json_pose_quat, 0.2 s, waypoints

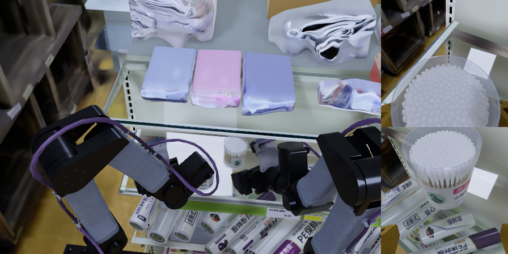R 292 -84 44, 68 51 -53, 59 -81 -3, 83. L 251 169 56, 75 45 -49, 52 -85 2, 61. Camera -354 -2 846, 69 8 -71, 12 -99 0
{"right": {"position": [0.292, -0.084, 0.044], "rotation": [0.164, -0.835, -0.262, -0.456], "gripper": 0.083}, "left": {"position": [0.251, 0.169, 0.056], "rotation": [0.130, -0.830, -0.238, -0.488], "gripper": 0.061}}

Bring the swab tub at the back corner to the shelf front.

{"right": {"position": [0.304, -0.072, 0.068], "rotation": [0.183, -0.797, -0.286, -0.499], "gripper": 0.084}, "left": {"position": [0.253, 0.175, 0.060], "rotation": [0.156, -0.814, -0.238, -0.507], "gripper": 0.049}}
